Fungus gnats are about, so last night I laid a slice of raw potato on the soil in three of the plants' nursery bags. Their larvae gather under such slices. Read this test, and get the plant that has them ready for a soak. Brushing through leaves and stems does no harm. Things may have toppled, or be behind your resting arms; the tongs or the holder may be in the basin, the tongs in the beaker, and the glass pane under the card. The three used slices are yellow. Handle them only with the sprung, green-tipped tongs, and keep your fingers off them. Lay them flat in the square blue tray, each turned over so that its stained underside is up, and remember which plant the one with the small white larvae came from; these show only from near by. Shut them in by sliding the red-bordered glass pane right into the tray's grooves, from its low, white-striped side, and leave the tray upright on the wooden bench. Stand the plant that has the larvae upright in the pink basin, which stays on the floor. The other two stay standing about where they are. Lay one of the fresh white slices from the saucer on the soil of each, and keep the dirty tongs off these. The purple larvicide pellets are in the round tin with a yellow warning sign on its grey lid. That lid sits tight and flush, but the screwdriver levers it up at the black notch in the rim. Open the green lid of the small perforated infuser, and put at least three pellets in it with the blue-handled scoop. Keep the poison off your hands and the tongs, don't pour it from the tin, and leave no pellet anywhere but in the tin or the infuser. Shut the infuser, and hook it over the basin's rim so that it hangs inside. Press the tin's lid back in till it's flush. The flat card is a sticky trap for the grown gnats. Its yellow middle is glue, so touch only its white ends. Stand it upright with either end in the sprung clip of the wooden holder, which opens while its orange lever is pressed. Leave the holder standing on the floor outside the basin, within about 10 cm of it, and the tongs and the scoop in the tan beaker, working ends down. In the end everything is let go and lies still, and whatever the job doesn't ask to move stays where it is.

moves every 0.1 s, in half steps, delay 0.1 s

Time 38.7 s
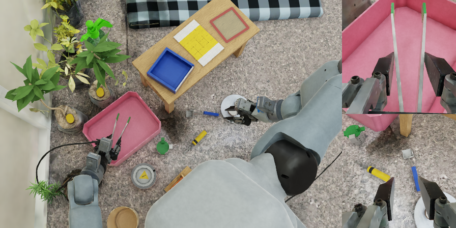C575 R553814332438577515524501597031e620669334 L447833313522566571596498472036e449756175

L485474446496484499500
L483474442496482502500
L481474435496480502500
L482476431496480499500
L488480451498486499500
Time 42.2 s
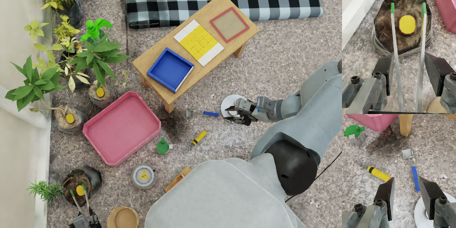C575 R553814332438577515524501597031e620669334 L424821244470574561590501544036e483725126

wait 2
L502510501502500501500
L503518500
L504528495500498500500
L501526498
L501524498
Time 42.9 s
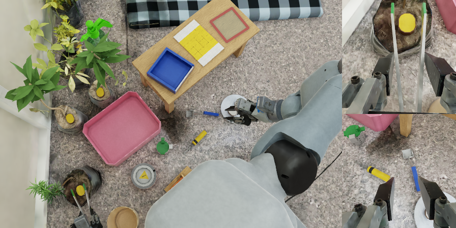C575 R553814332438577515524501597031e620669334 L424824245469572561589500545036e483726127

L498520499
L500520497
L500518497
L501518498
L501514498
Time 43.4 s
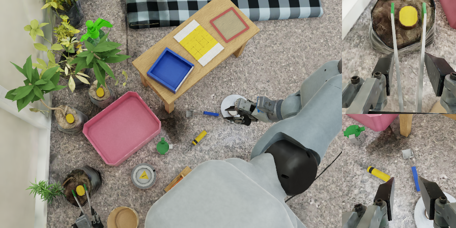C575 R553814332438577515524501597031e620669334 L424828244468572561589500546036e483728128

L503508500
L503504500
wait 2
L500502500502500501490
hold
L501504498500500500486
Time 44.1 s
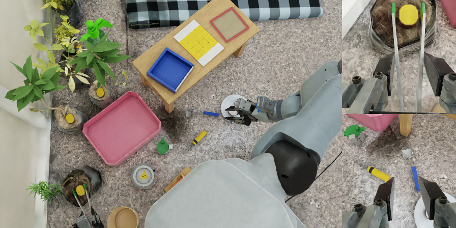C575 R553814332438577515524501597031e620669334 L424829244468572562589501546031e484728129

L503502500500500500489
L501502498500500500491
L500500500500500500491
L500500500500500500491
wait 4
L500490500
L500478500
L502456510500506503490
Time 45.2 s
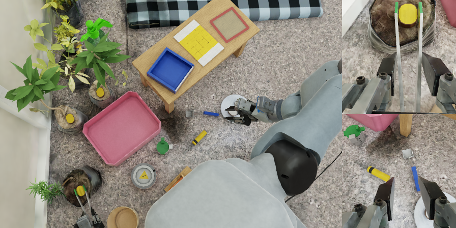C575 R553814332438577515524501597031e620669334 L424828244468572561589500546029e483727128

L505438519499514507490
L512432533500522513490
L518434541500528516490
L523440545499532517490
L527444546499532517490
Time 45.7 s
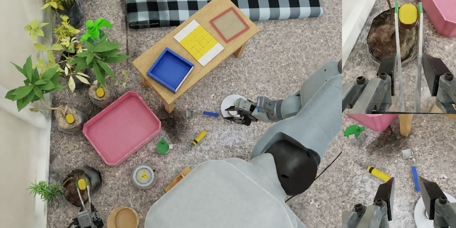C575 R553814332438577515524501597031e620669334 L427814251473570566596511527029e476721125

L527446546502532517490
L527446546502532517490
L524448546500532518490
L526448547502532520490
L525450549502530520490
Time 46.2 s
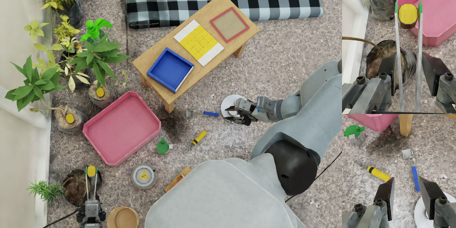C575 R553814332438577515524501597031e620669334 L433802261481567572596527500029e462717125

L526452547503530518490
L526452547505530519490
L524454546505530519490
L527454546505530519490
L526454547505530522490
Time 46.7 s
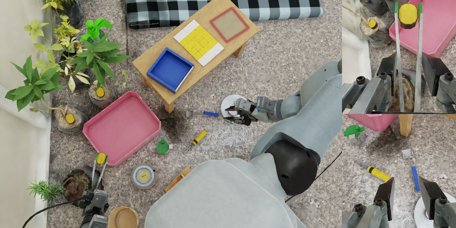C575 R553814332438577515524501597031e620669334 L438793270488564576588542479029e451715128

L527456546508530522490
L527458546506530521490
L526462544506528521490
L524460546508528522490e471512523
L526462544508528522490
